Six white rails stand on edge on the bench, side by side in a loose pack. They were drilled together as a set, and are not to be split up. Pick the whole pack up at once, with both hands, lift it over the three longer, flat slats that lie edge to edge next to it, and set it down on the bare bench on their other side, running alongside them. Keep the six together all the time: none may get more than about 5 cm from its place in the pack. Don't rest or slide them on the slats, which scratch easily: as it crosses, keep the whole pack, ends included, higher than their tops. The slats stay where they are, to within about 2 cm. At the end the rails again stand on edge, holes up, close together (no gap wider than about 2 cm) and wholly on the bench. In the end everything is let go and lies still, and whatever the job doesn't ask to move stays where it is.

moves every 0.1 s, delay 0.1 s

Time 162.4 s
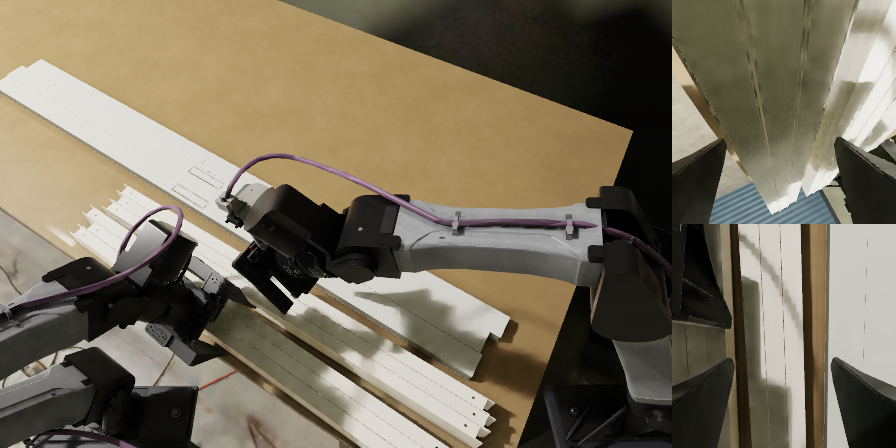C556 R483659339446574541557497582072 L465679324537589527550456575081

R521466487498497504505 L503501504
R523473486498497502505 L504504505
R521477486498497502500 L504504506
R515482488498497501500 L504501506
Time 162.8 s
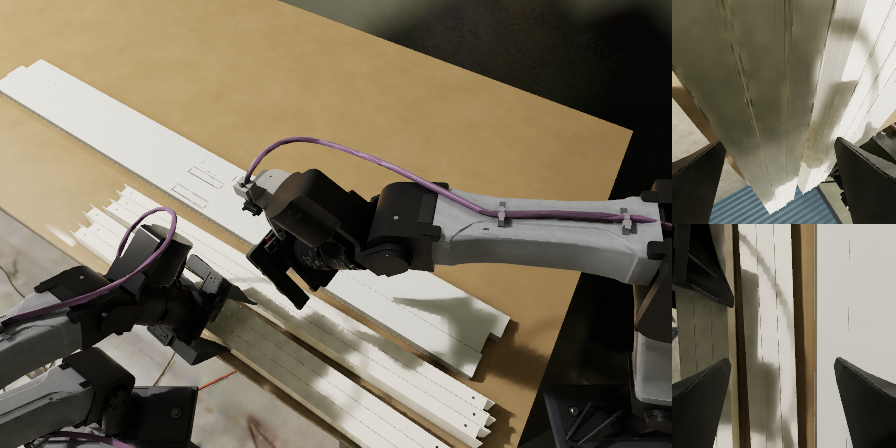C556 R490649337444572541557498582078 L466679325541586532549450572081

R513483489498498501500 L505498506
R512485489498498501500 L505496507
R512485489498497502500 L506495508
R510484489498497502500 L506494509
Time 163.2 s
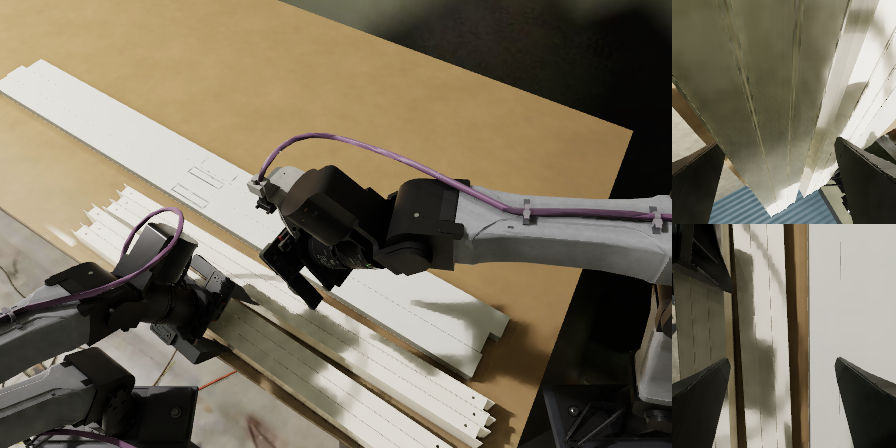C556 R494647336445572542558497582079 L467680325540587530549452573081

R508484489498497502500 L506492509
R506487490497497502500 L507491511
R504489490497497502500 L509490513
R503491490497497502500 L509490514502499498500
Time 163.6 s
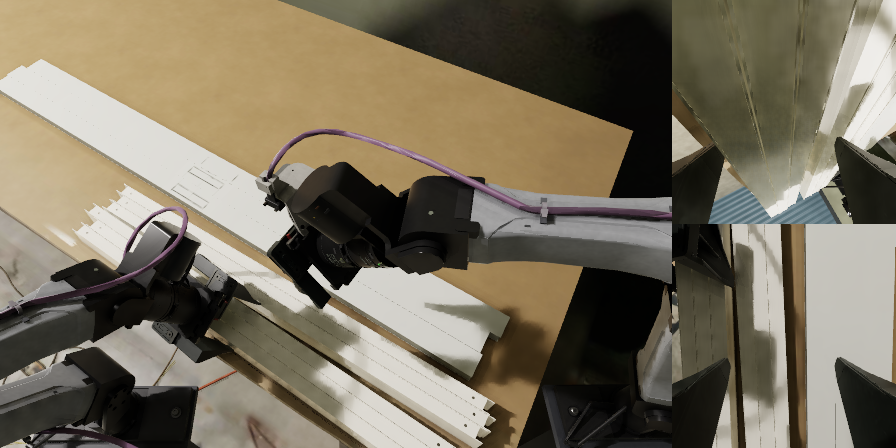C556 R496645336444572542558497582079 L467681326539587529549453573081

R502491491497497502500 L508490512503499498500
R502490491497497502500 L506489510503499498500
R501490491497497502500 L505490508503499498500
R500491491498497502500 L505490508503499498500
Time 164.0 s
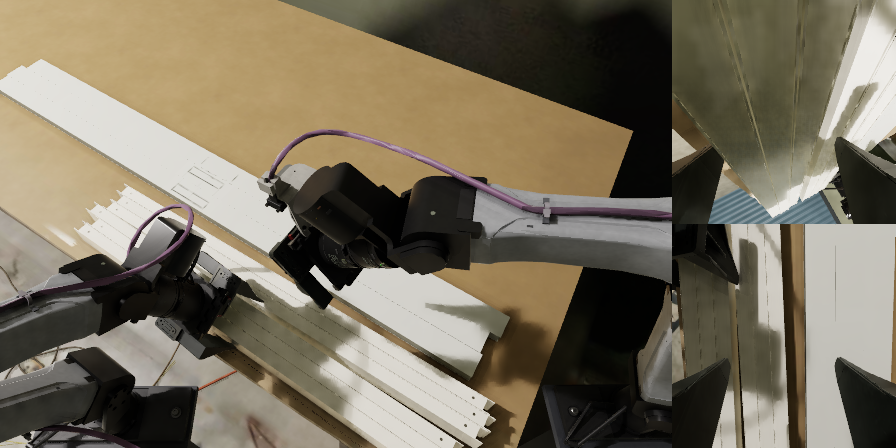C556 R497645335444572541558497582079 L468681327539588528550454574081

R498494493498498502500 L505490508503499498500
R498497495 L505490508503499498500
R499500496 L505491508502499498500
R499499498 L504493506
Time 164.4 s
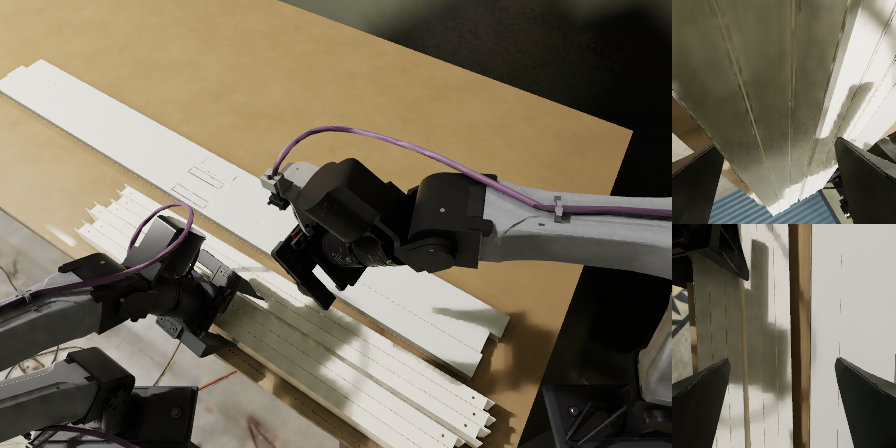C556 R497643334443572539556500583079 L469680328540587530549453573082

L502497503
L501498501
L501498501
L501498501
L501498501
L501498501
hold
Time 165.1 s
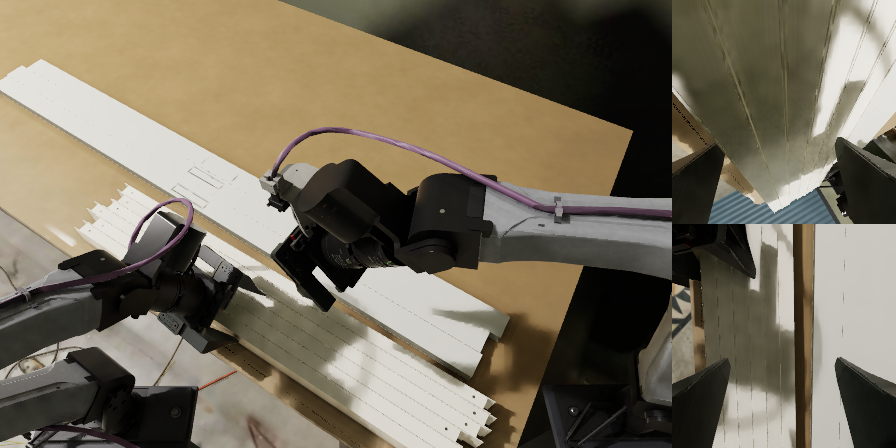C556 R497643333442572539556500583079 L469679329540586530549452573082

hold
hold
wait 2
L496494494
L491488489
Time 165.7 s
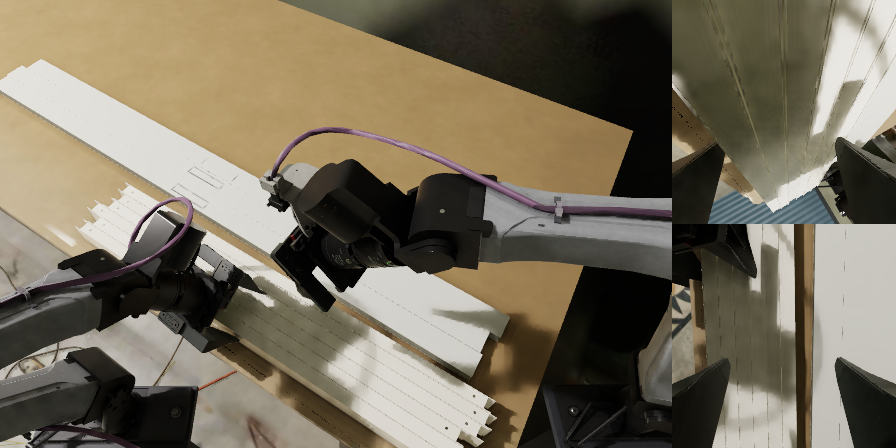C556 R497643333442572539556500583079 L469678329540586531548452573082

L485474492498500502500
L480467496495501504500
L479460504494502505500
L480458505494505504500
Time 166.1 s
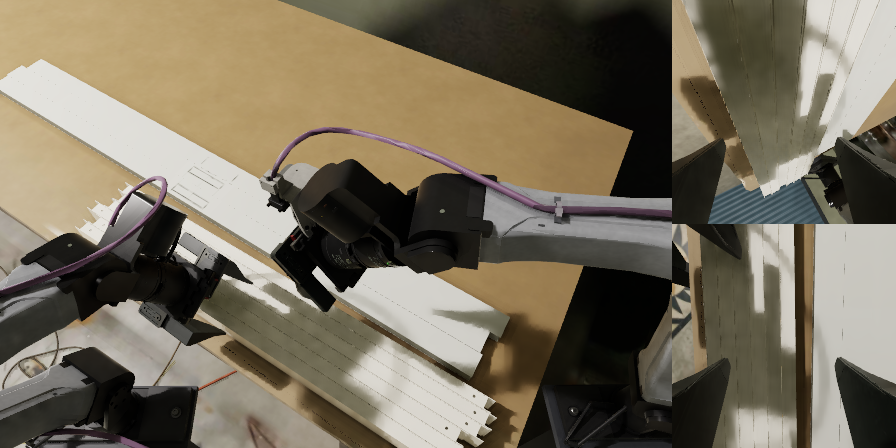C556 R497643333442572539556500583079 L466669328538587531546453576082

L481462504493506505500
L482464503493507505500
L487474500494507503500
L490484499496507502500
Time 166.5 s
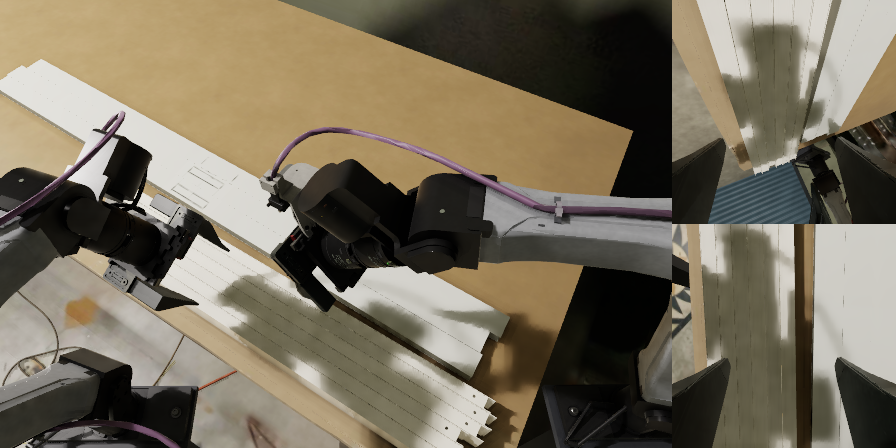C556 R497643333442572539556500583079 L459652332533591525547461579082

L494497494496506502500
L497503492496506501500
L498507491496504501500
L498508491495504501500
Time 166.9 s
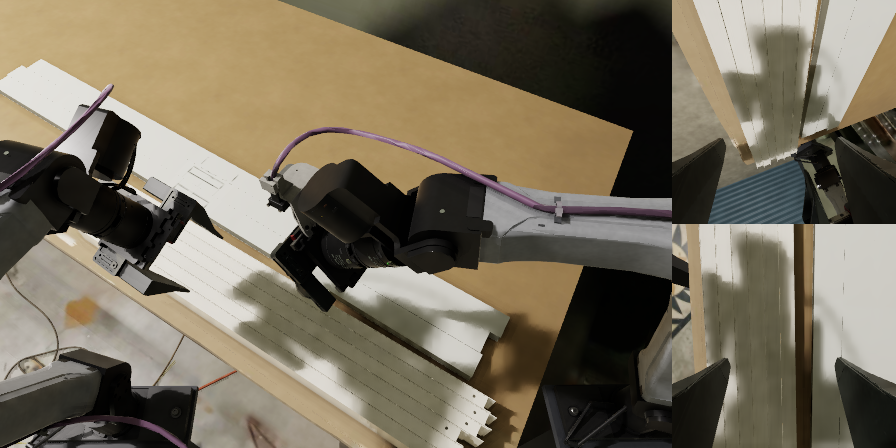C556 R497643333442572539556500583079 L457646334533591524550462578082

L497507491495503501500
L497507491495503501500
L498506494497502500500
L499505495
